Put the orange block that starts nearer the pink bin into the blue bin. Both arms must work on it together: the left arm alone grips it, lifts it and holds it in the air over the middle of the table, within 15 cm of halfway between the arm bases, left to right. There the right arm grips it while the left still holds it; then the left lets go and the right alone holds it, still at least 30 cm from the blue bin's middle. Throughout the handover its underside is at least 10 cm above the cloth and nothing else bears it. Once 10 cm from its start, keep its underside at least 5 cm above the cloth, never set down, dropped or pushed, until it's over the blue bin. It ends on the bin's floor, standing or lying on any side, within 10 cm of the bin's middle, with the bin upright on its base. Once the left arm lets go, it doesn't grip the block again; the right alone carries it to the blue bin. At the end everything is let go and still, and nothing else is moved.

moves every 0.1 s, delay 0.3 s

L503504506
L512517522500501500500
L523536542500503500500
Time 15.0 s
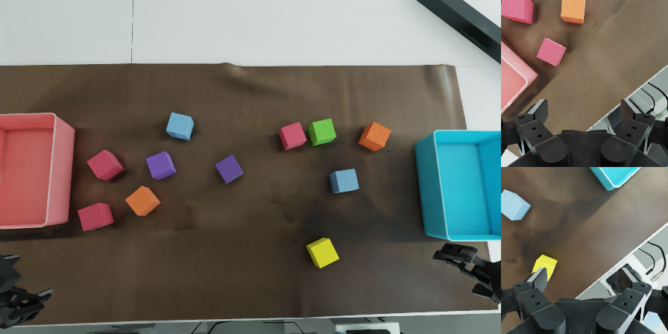C579 R601636221499600496575498434085 L398640220501600500575499434085

L533557556499505501500
L537573561499506501500
L537585558499506501500
L533590550499505500500
L528585537499505501500
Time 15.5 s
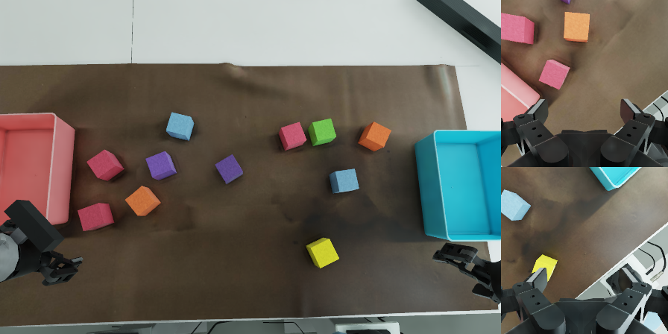C579 R601636221499600496575498434085 L410661243501600500571500429085

L520571524499504501500
L512547512499503501500
L504523503
L501508498
L499503497
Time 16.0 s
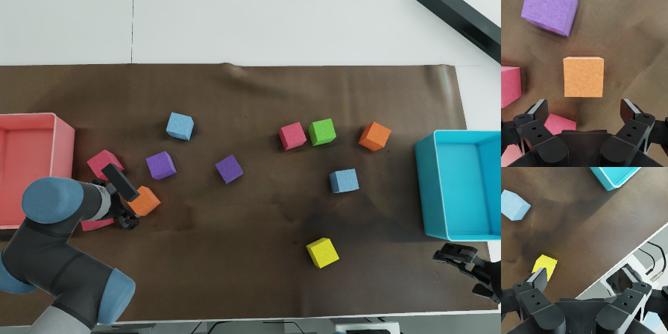C579 R601636221499600496575498434085 L421692258500600500566500425085

L500503497
L499503497
L499503497
L499502498
hold
hold
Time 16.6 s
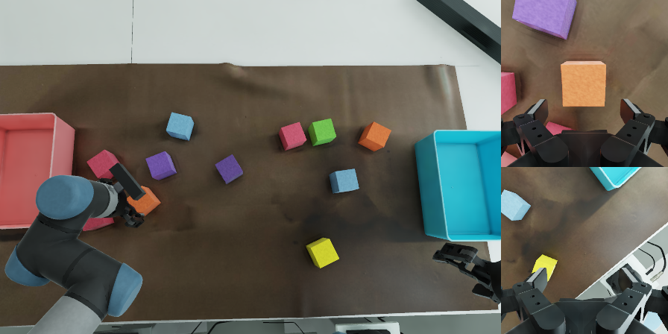C579 R601636221499600496575498434085 L421693257500600500566500425085

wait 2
L500506500
L501512501
L501516501
L501516501
L500512500
L500512501
L500513501
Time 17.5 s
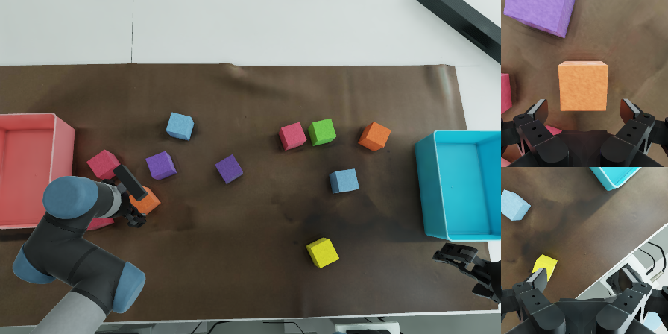C579 R601636221499600496575498434085 L421698257500600500566500425085

L501516501
L500516501
L500512501
L500509500
L500507500
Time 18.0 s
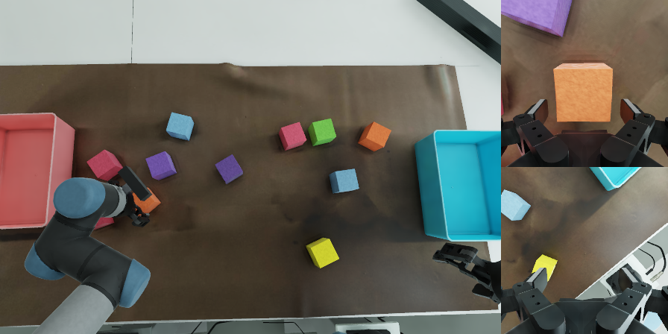C579 R601636221499600496575498434085 L421705257500600499566500425085

L500505500500500500460
L500503500500500500460
L500501500500500500460
L500501500501500500460
L500500501501500500460
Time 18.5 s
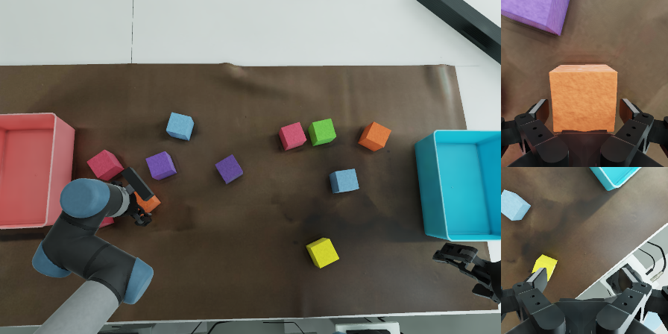C579 R601636221499600496575498434085 L421707257500600499566500425068

L500500501500500500460
L500494500500500500460
L500488500
L500483501
L501482502
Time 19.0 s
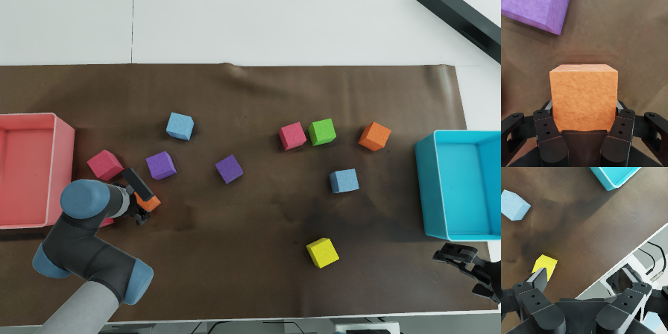C579 R601636221499600496575498434085 L421707257500600500566500425057

L501481502
L501480502
L501480502
L501480503
L501485503
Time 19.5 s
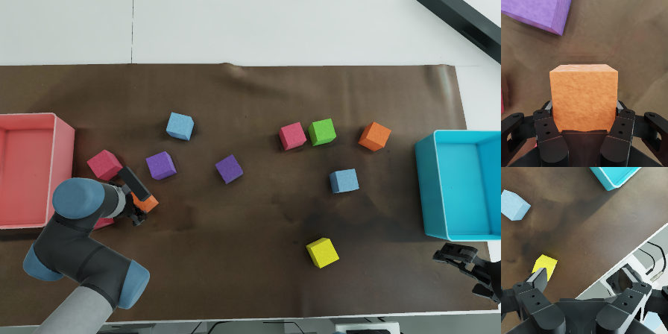C579 R601636221499600496575498434085 L421700257500600499566500425057

L503485503
L505484503
L506480503
L506480503
L506480502
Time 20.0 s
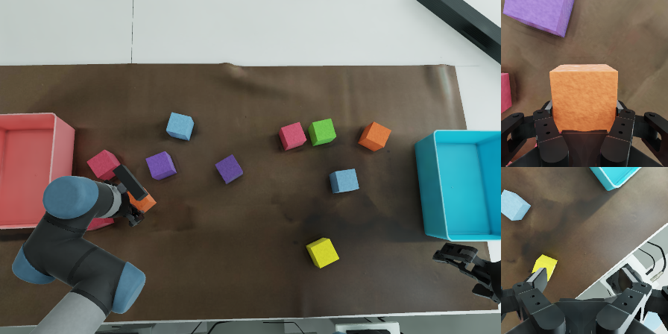C579 R601636221499600496575498434085 L421694257500600499566500425057

L507480503
L507480503
L507480503
L505486502
L503491502
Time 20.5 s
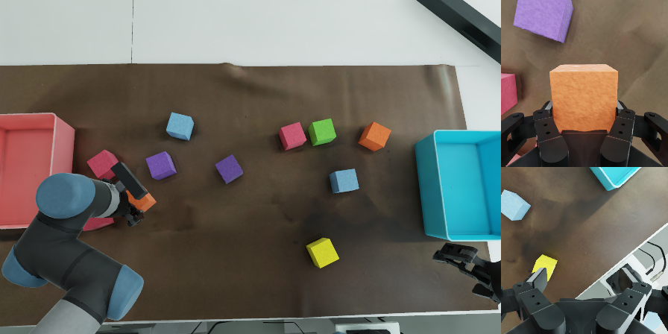C579 R601636221499600496575498434085 L424687257500600499566500425057

L501496502
L501496502
L501496502
L501496502
L501497501
hold
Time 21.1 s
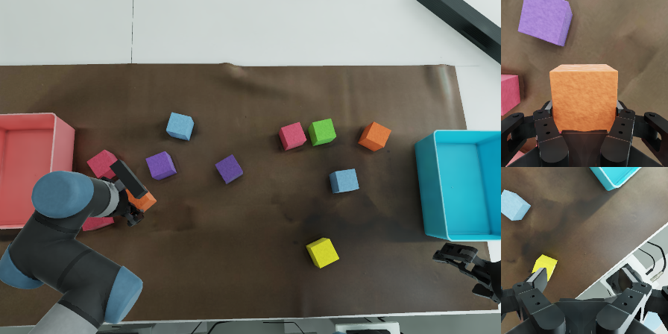C579 R601636221499600496575498434085 L424685258500600500566500425057

hold
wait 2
L504500502501500499490
L516499506503502495490
L533498511506504490490
L550497514509507485490
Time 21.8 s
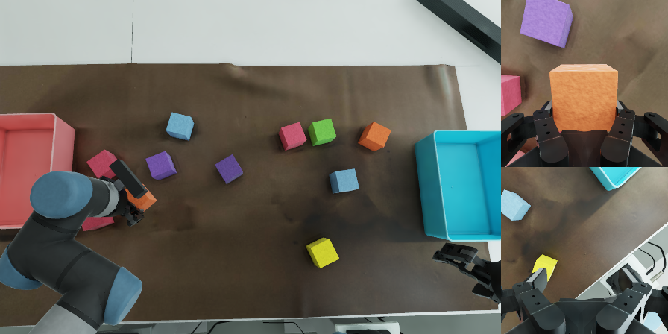C579 R601636221499600496575498434085 L425684258500600500566500425057

L562494515511508481490
L569490513512510478490
L572485508513512477490
L571480502513514477490
L567477496513514478490
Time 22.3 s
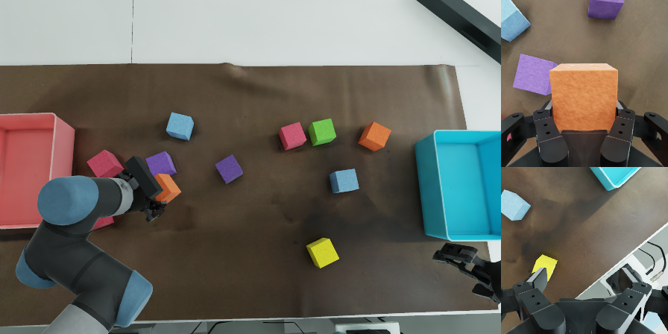C579 R601636221499600496575498434085 L448680265526596515558497418057

L558476492511514480490
L548479489510512483490
L535484489508510487490
L521492491505506492490
L508499495501503497490
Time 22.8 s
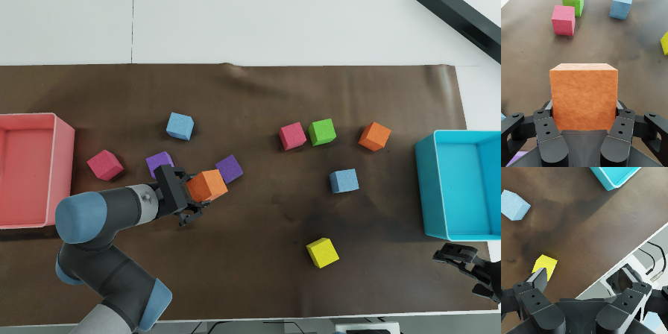C579 R601636221499600496575498434085 L477668264560576523538499407057

L501504497
L500505498
L500504499
L499504499
L499504499
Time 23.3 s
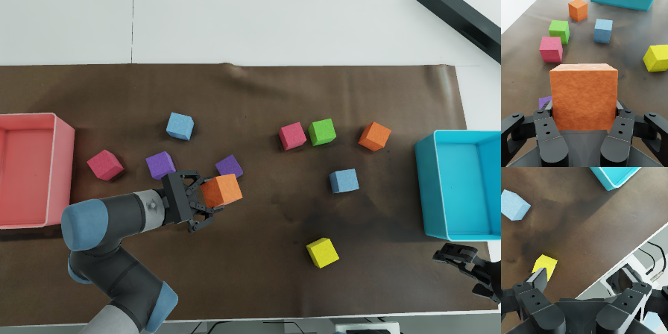C579 R601636221499600496575498434085 L483665262567571523533500406057

L499503500
hold
hold
hold
hold
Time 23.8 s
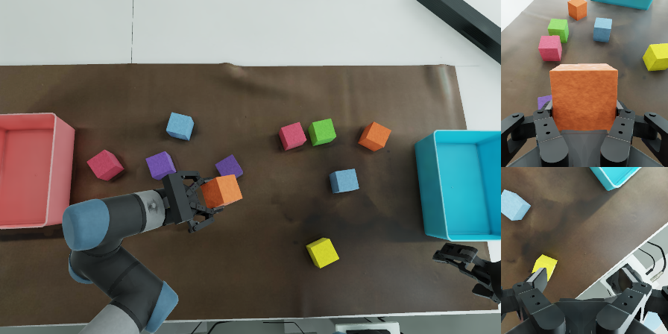C579 R601636221499600496575498434085 L482666262566571523533500406057

R497501504500501501500
R488503515501502504500
R475505530502505507500
R459507545502507511500
R443510555501510515500
R428512561499511518500
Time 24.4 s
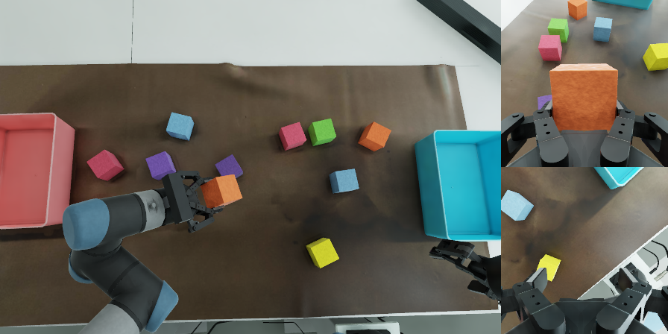C579 R597638226495600496573501432085 L482666262566571523533500406057

R415514562496513520500
R403516560493513521500
R394518553490513521500
R388520544487512521500
R388520533484511519500
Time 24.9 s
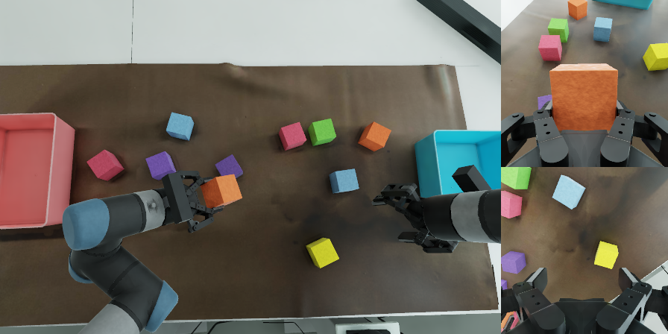C579 R563644252466594496556517419085 L482666262566571523533500406057

R393520523483510517500
R403518514483508514500
R418516507484506511500
R437512503487504508500
R461508501492503504500
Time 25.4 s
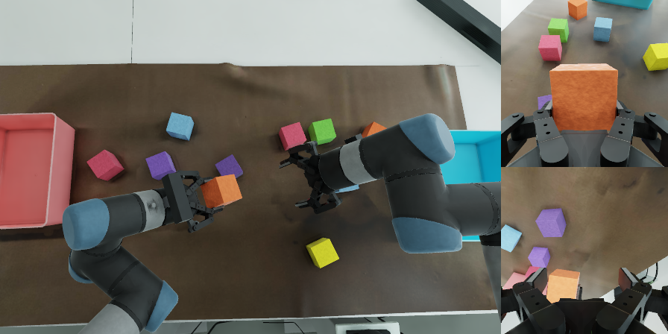C579 R514653266439578483537509407085 L482666262566571523533500406057

R482503500497501502500
R495500501
R499499501
R499499502
hold
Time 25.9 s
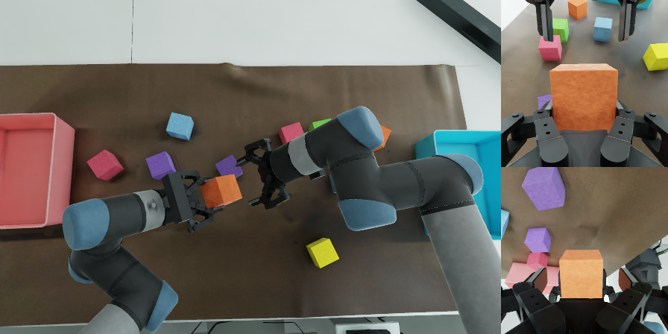C579 R497657266433570476533499406085 L482666262566571523533500406057

hold
hold
hold
R495504499
R491507497
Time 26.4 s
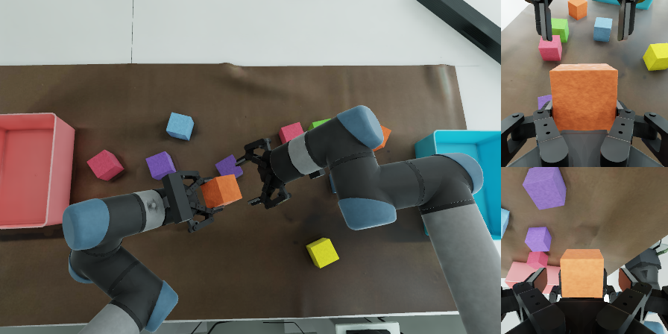C579 R497657267433570476533500406085 L482666262566571523533500406057

R488510496
R488511495
R491508497
R491508496
R491509496500499500500
R488512495
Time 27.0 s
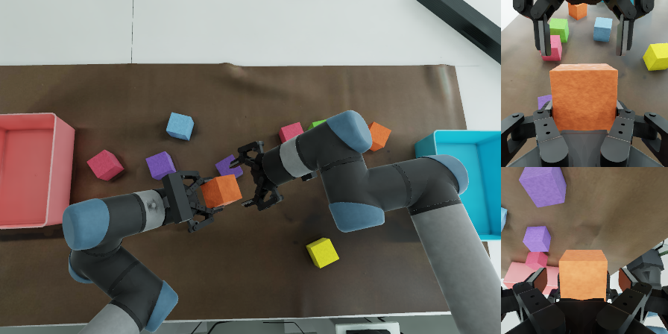C579 R492660266433570477533500406085 L482666262566571523533500406057

R488512496
R491509497
R495506497
R496505497
R497505497499499500460
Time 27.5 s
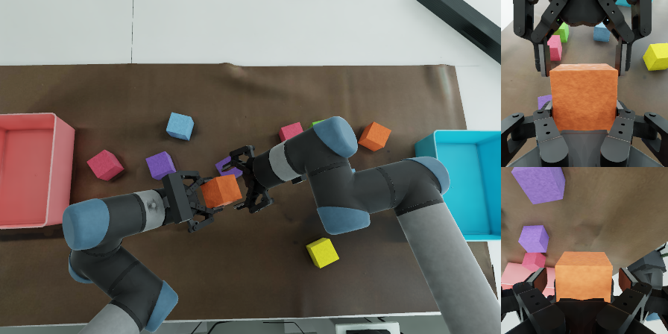C579 R488664264433570476534500406085 L482666262566571523533500406057

R497504498500499500460
R499503499500500500460
R499502499500500499460
R501500499500500499460
R501500499500500500460
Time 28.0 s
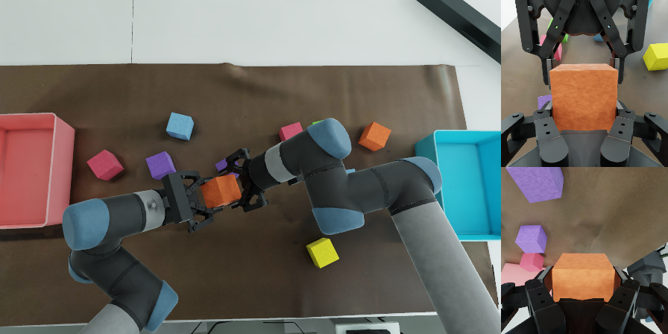C579 R486665264433570476534500406057 L482666262566571523533500406057

R501500499500500500460
hold
hold
hold
L501499500501500500528
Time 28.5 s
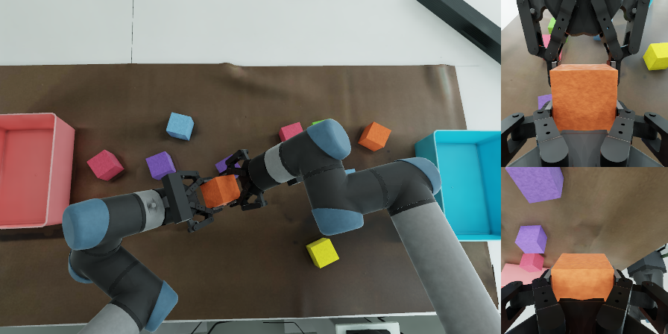C579 R487665264433571476534500406057 L482666262566571523533500406057

L500498500501500500528
L500498500500500500528
L500499499500500500521
R504496501 L496495498500500500509
R508491503 L491491498
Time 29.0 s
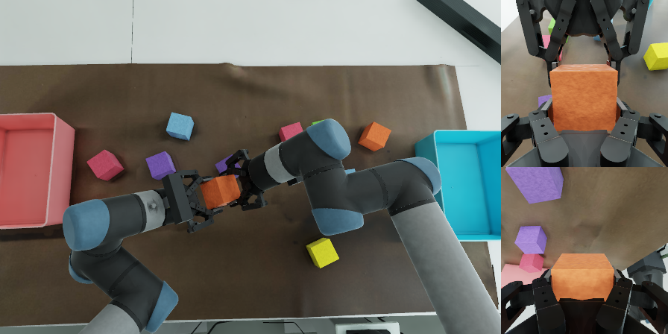C579 R487665264434571476534500406057 L482666262566571523533500406081

R511488504 L488488497
R511487505 L488489496
R511487505 L488489496
R512486506 L488489496
R512486506 L488488496
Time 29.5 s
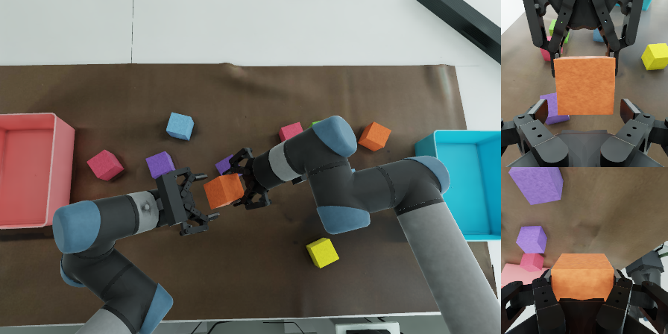C579 R490663264434571475535499406057 L479662261567571523533500405085

R512486506 L487489496
R508490504 L491493497
R504494503 L495498499
R501497502
R501498502
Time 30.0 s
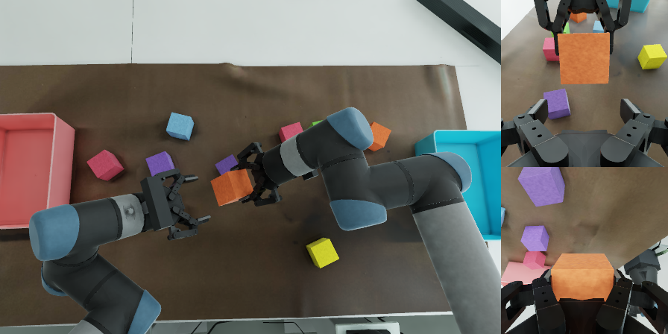C579 R494658266434571475535499406057 L475657259567571523533500405085

R501498502
R501498502
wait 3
R508501505501501499490
R530506519503503497490
R563512536507505493490
R599518551510507489490
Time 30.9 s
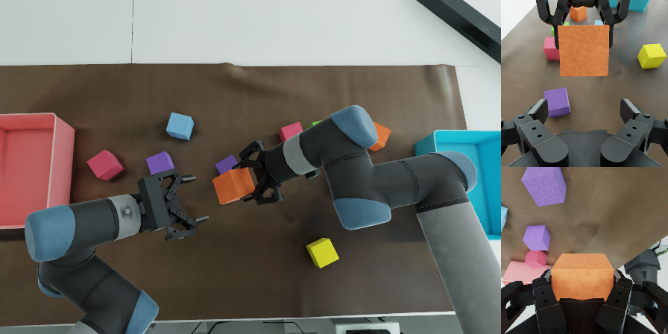C579 R495657267434571476534500406057 L474657259566571523533500406085

R631522556511509484490
R658523553511510481490
R607515530506507487490
R619514521505507486490
R645515512504509482490
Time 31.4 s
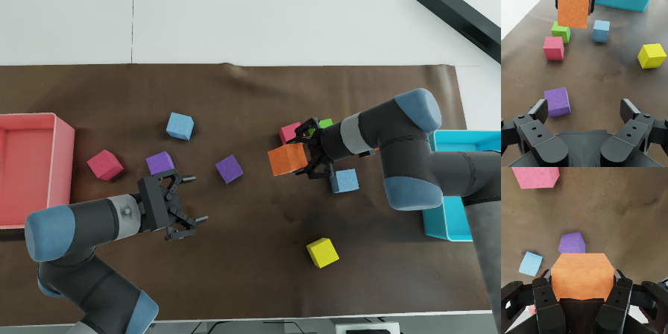C579 R542665288447585494524508403057 L474657259566571523533500406085

R626513509504507484490
R624510494501507484490
R639509481499508483490
R620507481499507485490
R607505472498506487490
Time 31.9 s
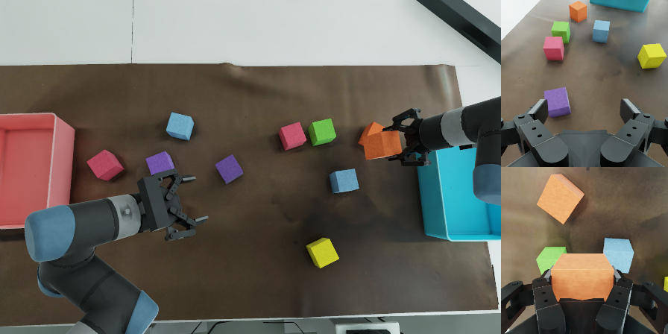C579 R596670295468595505516510402057 L474657259566571523533500406085

R607503463496506486490
R630502449495509484490
R595501454495507488490
R557500469497504493490
R523501486498501497490
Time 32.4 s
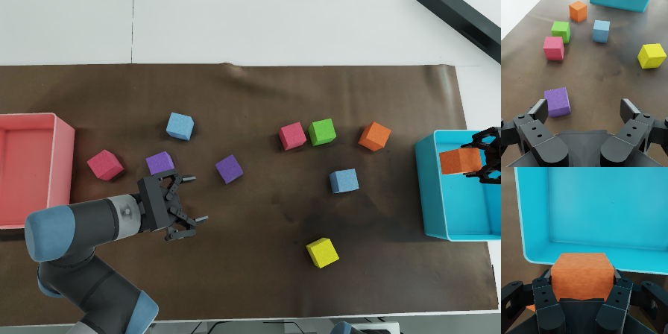C579 R657672280495600503505503400057 L474657259566571523533500406085

R505501497
hold
hold
R499502499
R499502499
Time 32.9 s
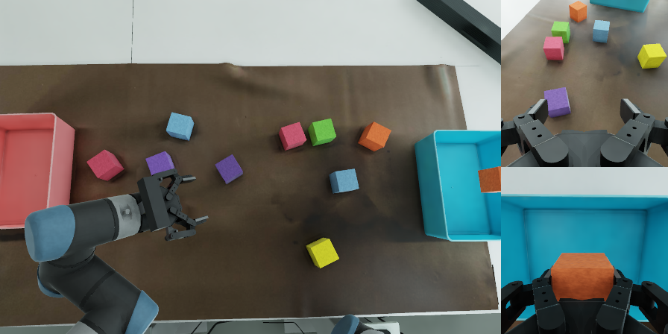C579 R671672272501600500501500400057 L474657259566571523533500406085

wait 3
R500506500
R499512500
R499517500
R499518500
R500518500
R500518500
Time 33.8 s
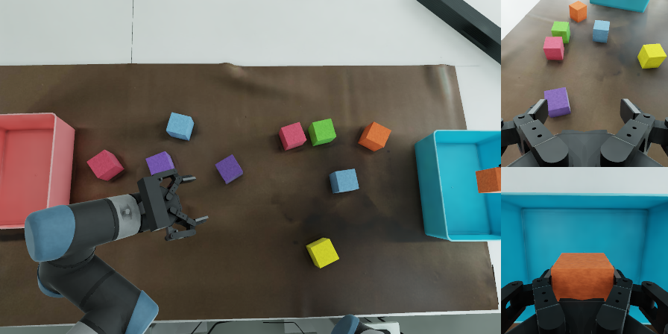C579 R671676272501600500501500400057 L474657259566571523533500406085

R499517500
R499518500
R499518500
R500519500
R499519500
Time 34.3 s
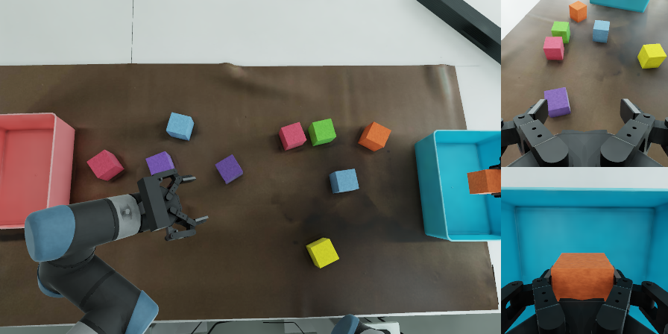C579 R671682272501600500501500400057 L474657259566571523533500406085

R499519500
R499518499
R500517499
R499518500
R500519500
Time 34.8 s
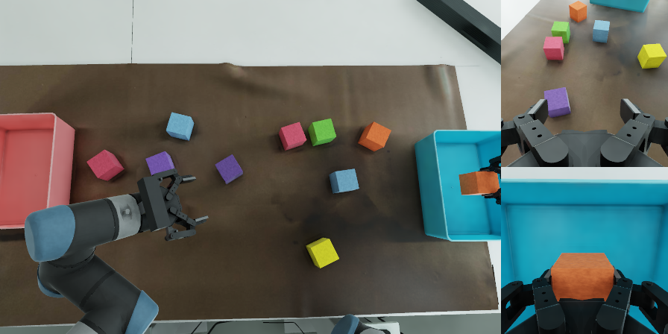C579 R671690272501600500501500400057 L474657259566571523533500406085

R499519500
R499518499
R499518499
R500519499
R500518500
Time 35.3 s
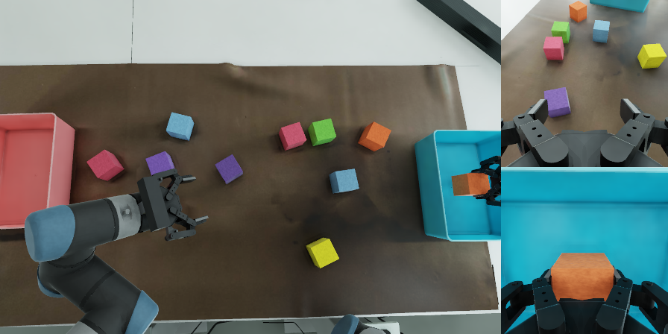C579 R671698272501600500501500400057 L474657259566571523533500406085

R500515500
R499511500
R499508499499500500528
R499506500499500500528
R499504500499500500528
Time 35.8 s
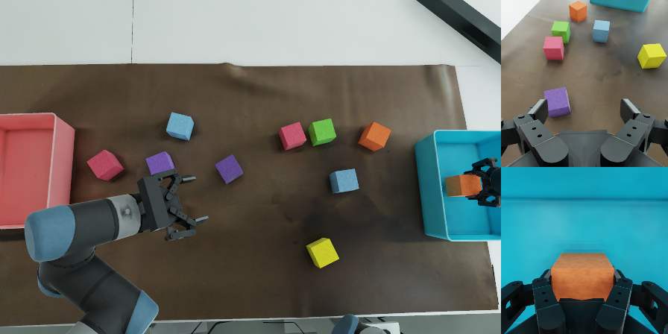C579 R671703272501600500501500400057 L474657259566571523533500406085

R499503500500500501521
R499496500500500500509
R499490500
R500484500
R500483501
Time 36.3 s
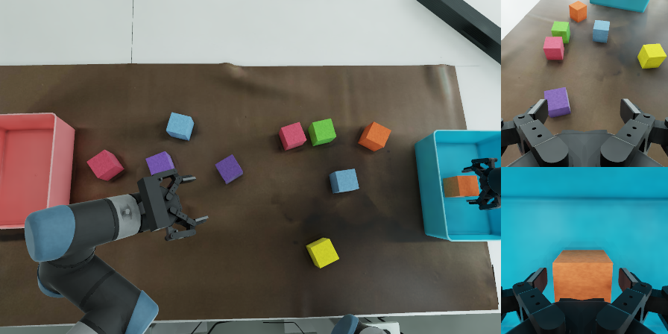C579 R671704271501600500501500400085 L474657259566571523533500406085

R500482501
R500482501
R500482501
R500482501
R500487501
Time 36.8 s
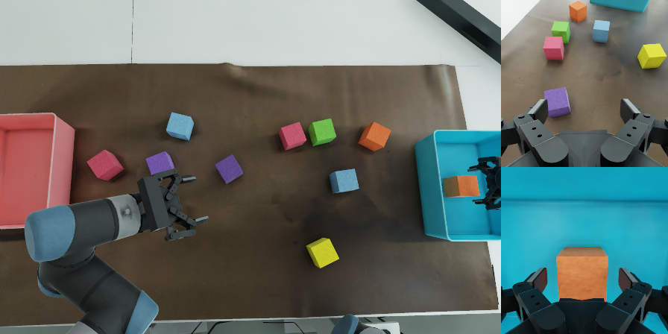C579 R671697271501600499501499400085 L474657259566571523533500406085

R500487501
R500485501
R500481501
R500481501
R500482501
